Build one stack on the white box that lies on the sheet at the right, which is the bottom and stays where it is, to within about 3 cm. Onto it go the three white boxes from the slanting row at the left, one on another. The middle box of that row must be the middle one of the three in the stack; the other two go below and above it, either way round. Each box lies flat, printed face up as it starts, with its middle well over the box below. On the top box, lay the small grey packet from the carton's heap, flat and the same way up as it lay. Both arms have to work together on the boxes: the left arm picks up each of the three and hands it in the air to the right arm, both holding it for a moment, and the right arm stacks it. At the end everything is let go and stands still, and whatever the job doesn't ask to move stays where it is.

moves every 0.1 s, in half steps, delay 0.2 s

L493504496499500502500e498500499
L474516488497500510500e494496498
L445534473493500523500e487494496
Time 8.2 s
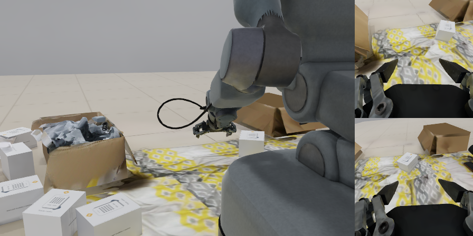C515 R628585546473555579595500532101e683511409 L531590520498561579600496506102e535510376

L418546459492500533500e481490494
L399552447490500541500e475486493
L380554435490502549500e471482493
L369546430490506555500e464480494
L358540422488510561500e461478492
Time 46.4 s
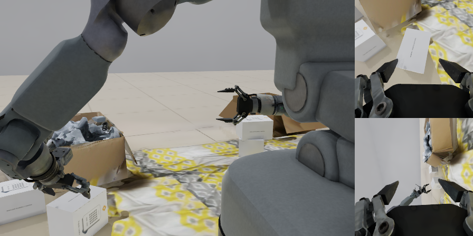C515 R532561525400500491500600501101e686526507 L429607440511576563599500483101e485487387

R502510501
R502510501
R500510500
R500510500
R500508500
R500508500
R500508500
R500508500
R500506500
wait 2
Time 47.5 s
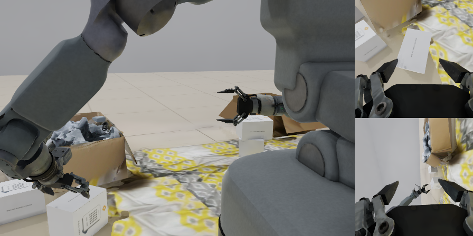C515 R533562526400501491501600501101e686526507 L429607440511576564599500483101e485487387

hold
L499500502498500499500e498498501
L493498508492502500500e491488503
L489496516484502497500e481476509
L486492527478504498500e471464514
L489494530471506500500e465456519
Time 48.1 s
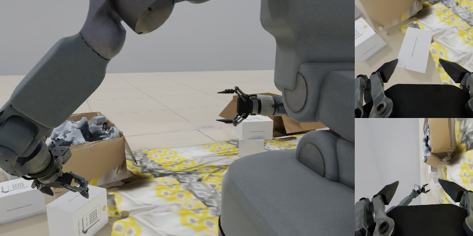C515 R532562526400501491501600501101e686526507 L428607441512579560599498483101e483485388

L494494534466508502500e462450524
L503496532462512503500e460448530
L509498532458514506500e459450538
L512498529457516510500e460452542
L522496525459518513500e461456547
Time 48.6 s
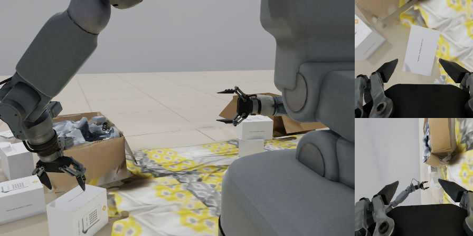C515 R532562526400501491501600501101e686526507 L424606447512594532598495479101e474474394

L525496522462518514500e465460548
L528494517464520514500e469468547
L525494514468518516500e474476544
L523494515477516514500e480482538
L521494508483514509500e486488527
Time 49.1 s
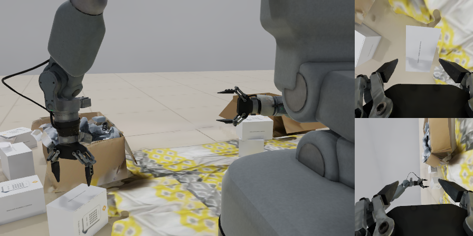C515 R532562526400501491501600501101e686526507 L427605451500600495594498467101e465464406

L516496503490508505500e493494517
L508500502e496496507
L504500499
L502500499
hold
